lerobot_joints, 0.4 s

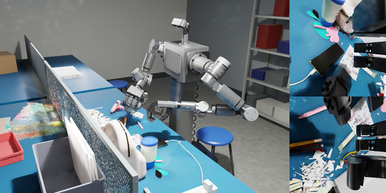R joints -67 98 -165 92 149 32 28, 407 76 149, 18 0 -98, -88 -45 -16, 25, tips -60 -74 130, -63 -103 127, -40 -121 127, -5 -90 65. L joints -43 -60 -84 143 -151 -1 -20, 314 277 148, 19 8 -98, 98 -7 18, 25, tips -57 91 120, -58 119 116, -35 145 124, -11 105 32. Camera 904 1675 855, -32 -88 -34, -94 34 0
{"right_j1.pos": -67.2, "right_j2.pos": 97.5, "right_j3.pos": -164.9, "right_j4.pos": 92.2, "right_j5.pos": 148.9, "right_j6.pos": 31.8, "right_j7.pos": 27.5, "right_grip.pos": 20, "right_thumb_x.pos": -59.7, "right_thumb_y.pos": -73.7, "right_thumb_z.pos": 130.4, "right_index_x.pos": -63.3, "right_index_y.pos": -103.0, "right_index_z.pos": 127.0, "right_middle_x.pos": -39.7, "right_middle_y.pos": -120.9, "right_middle_z.pos": 126.8, "right_ring_x.pos": -5.4, "right_ring_y.pos": -90.1, "right_ring_z.pos": 64.8, "left_j1.pos": -42.5, "left_j2.pos": -60.1, "left_j3.pos": -83.5, "left_j4.pos": 142.8, "left_j5.pos": -151.1, "left_j6.pos": -1.1, "left_j7.pos": -19.9, "left_grip.pos": 19, "left_thumb_x.pos": -57.2, "left_thumb_y.pos": 91.1, "left_thumb_z.pos": 119.8, "left_index_x.pos": -58.1, "left_index_y.pos": 118.8, "left_index_z.pos": 116.1, "left_middle_x.pos": -35.3, "left_middle_y.pos": 144.5, "left_middle_z.pos": 124.3, "left_ring_x.pos": -11.1, "left_ring_y.pos": 104.8, "left_ring_z.pos": 32.2}

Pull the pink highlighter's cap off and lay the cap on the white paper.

{"right_j1.pos": -67.1, "right_j2.pos": 97.2, "right_j3.pos": -165.4, "right_j4.pos": 93.0, "right_j5.pos": 149.3, "right_j6.pos": 32.4, "right_j7.pos": 27.3, "right_grip.pos": 21, "right_thumb_x.pos": -59.7, "right_thumb_y.pos": -73.9, "right_thumb_z.pos": 130.1, "right_index_x.pos": -63.1, "right_index_y.pos": -102.6, "right_index_z.pos": 126.8, "right_middle_x.pos": -39.5, "right_middle_y.pos": -120.4, "right_middle_z.pos": 126.5, "right_ring_x.pos": -5.4, "right_ring_y.pos": -90.1, "right_ring_z.pos": 64.7, "left_j1.pos": -42.5, "left_j2.pos": -60.1, "left_j3.pos": -83.5, "left_j4.pos": 142.8, "left_j5.pos": -151.1, "left_j6.pos": -1.1, "left_j7.pos": -19.9, "left_grip.pos": 21, "left_thumb_x.pos": -57.2, "left_thumb_y.pos": 91.3, "left_thumb_z.pos": 119.6, "left_index_x.pos": -58.0, "left_index_y.pos": 118.4, "left_index_z.pos": 115.8, "left_middle_x.pos": -35.1, "left_middle_y.pos": 144.1, "left_middle_z.pos": 124.1, "left_ring_x.pos": -11.1, "left_ring_y.pos": 104.8, "left_ring_z.pos": 32.4}
